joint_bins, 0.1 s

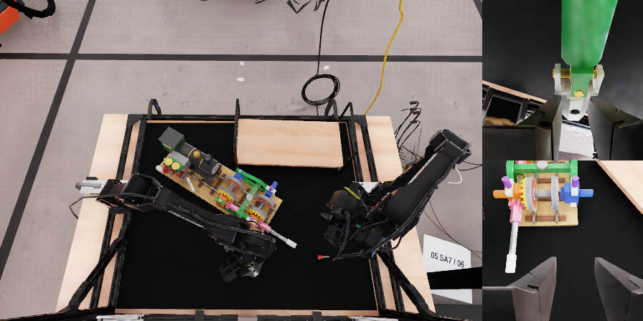R joints 44 70 63 -73 38 72, -78 -231 216, 35 53 -77, 85 -53 2, 28. L joints -20 131 99 -32 19 -148, -238 -26 61, -45 -29 -85, 54 -84 0, 17. Camera -297 6 1043, 41 1 -91, 1 -100 -1

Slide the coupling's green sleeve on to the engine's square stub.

128 128 128 128 128 128 88 128 123 120 131 128 128 6
